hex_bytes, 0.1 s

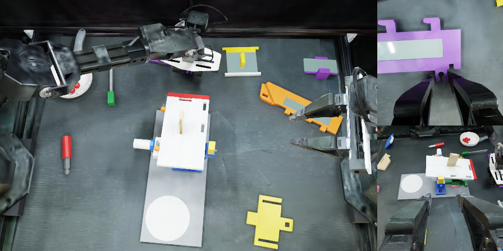R 174 562 198, -87 48 10, 11 0 99, 34. L -7 850 470, 3 97 25, 98 3 -20, 17. Camera 868, -1 94 35, 100 1 0

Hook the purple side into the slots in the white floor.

80080080080080080069F8157F27958047F57FEFFF
